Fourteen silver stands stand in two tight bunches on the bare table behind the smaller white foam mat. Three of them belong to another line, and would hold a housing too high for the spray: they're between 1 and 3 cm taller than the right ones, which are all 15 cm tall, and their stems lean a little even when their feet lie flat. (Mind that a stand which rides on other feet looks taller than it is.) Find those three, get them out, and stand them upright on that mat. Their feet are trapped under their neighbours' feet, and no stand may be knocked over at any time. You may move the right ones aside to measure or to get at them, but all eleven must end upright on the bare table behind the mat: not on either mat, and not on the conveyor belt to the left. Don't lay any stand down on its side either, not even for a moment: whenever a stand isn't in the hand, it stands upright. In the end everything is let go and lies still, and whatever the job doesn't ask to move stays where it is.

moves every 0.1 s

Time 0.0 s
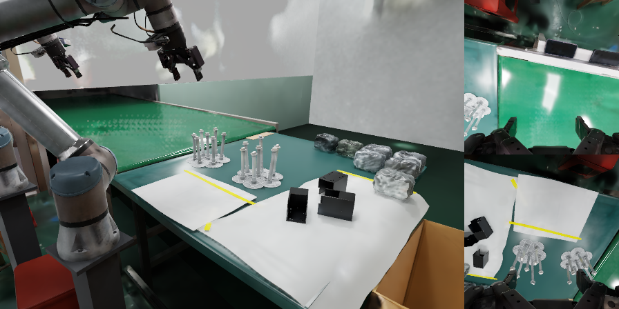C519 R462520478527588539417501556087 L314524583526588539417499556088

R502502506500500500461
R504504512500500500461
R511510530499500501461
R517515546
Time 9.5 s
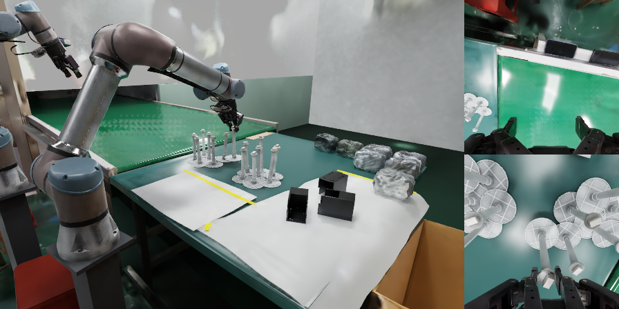C519 R498585578520593530418500557028 L314524583526588539417499556088

R440500424499500500490
R438500425
R438500425
R438500425
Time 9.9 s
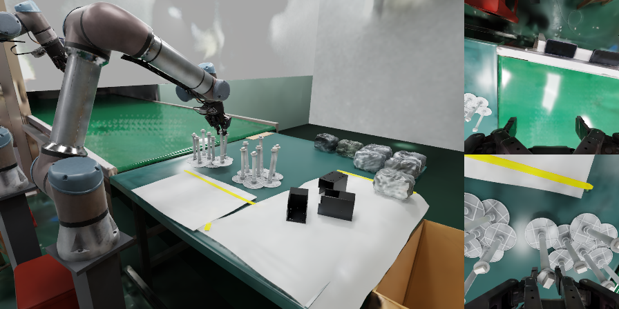C519 R484585560520594529418500557028 L314524583526588539417499556088

R437500425
R437500425
R437501426
R435501428499500500490
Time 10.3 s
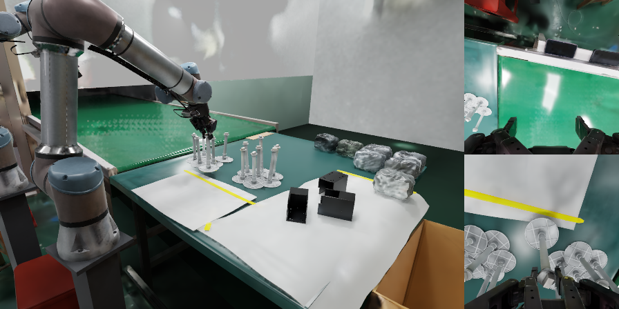C519 R468585542520594529418500557028 L314524583526588539417499556088

R433501430
R431501438
R429501445
R440507458
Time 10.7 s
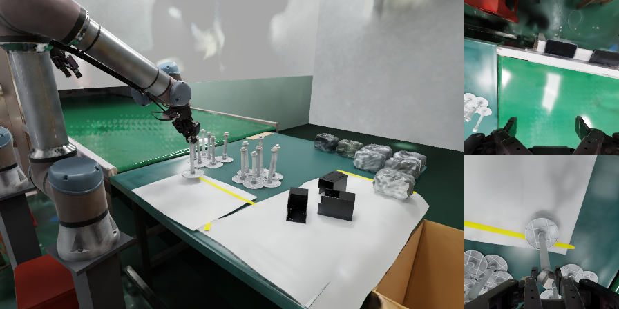C519 R454584529520594528418500557028 L314524583526588539417499556088

R450512468
R466516479
R478519487
R488515492
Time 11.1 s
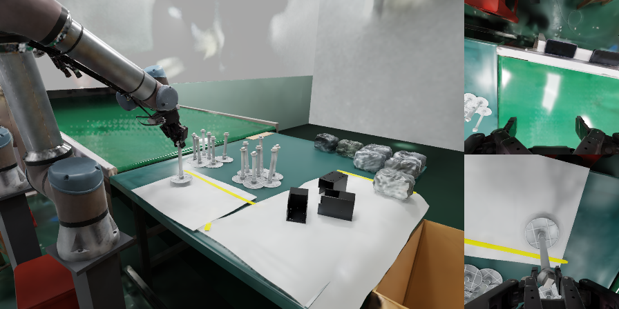C519 R442588521520594528418500557028 L314524583526588539417499556088

R493511496
R497506498
R498504499
R499502499
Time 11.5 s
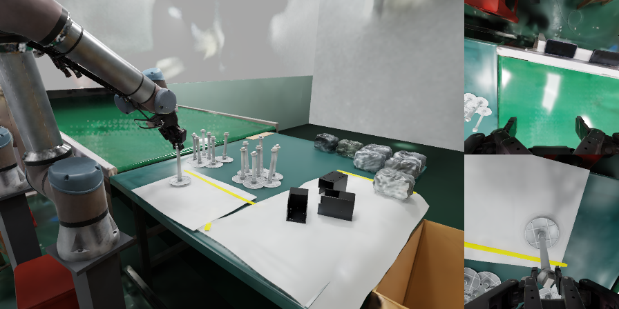C519 R441590521520594528418500557028 L314524583526588539417499556088

hold
hold
hold
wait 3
R500500500500500501521
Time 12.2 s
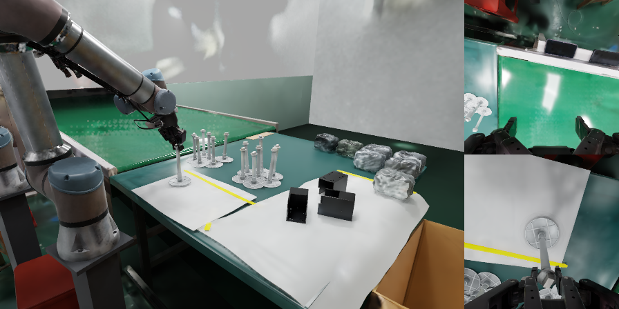C519 R441590520520594528418500557028 L314524583526588539417499556088

R500500500500500501521
R500493500500500501521
R500485500500500500521
R505472502500500500520
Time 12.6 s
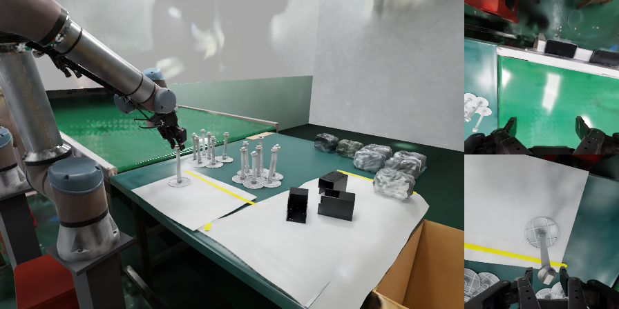C519 R441589520519594528418500557046 L314524583526588539417499556088

R509461504500500500505
R527465510498500501500
R543471516496500503500
R565481524494500504500
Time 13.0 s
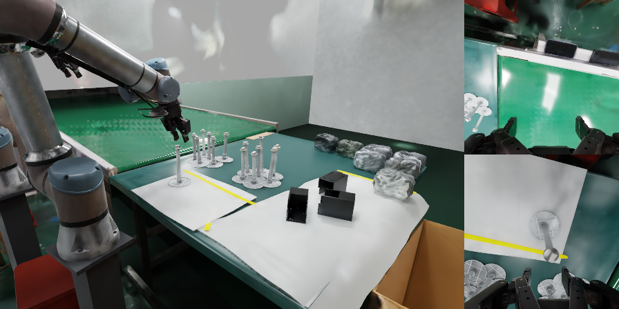C519 R446581523519595527418500557048 L314524583526588539417499556088

R583490531492500505500
R595496535491500506500
R603499538490500507500
R606501539490500507500
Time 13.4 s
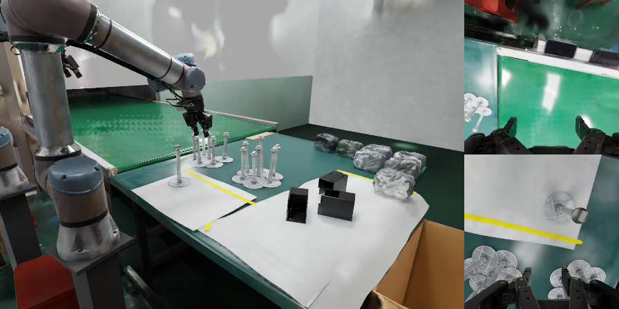C519 R465579529515597521418500557048 L314524583526588539417499556088

R608501540490500507500
R608502540490500507500
R609502540490500507500
R609502540490500507500
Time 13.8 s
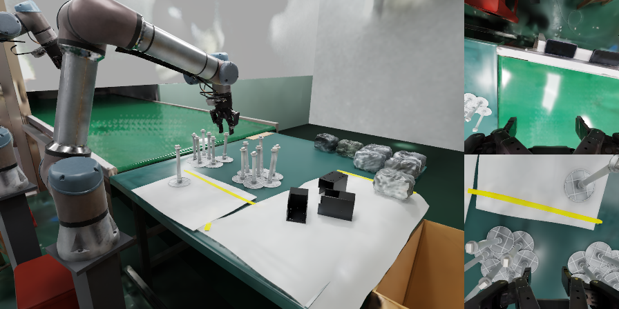C519 R494578540508599512418500557048 L314524583526588539417499556088

R609503540490500507500
R602503537490500507500
R596503534491500506500
R576503527493500505500
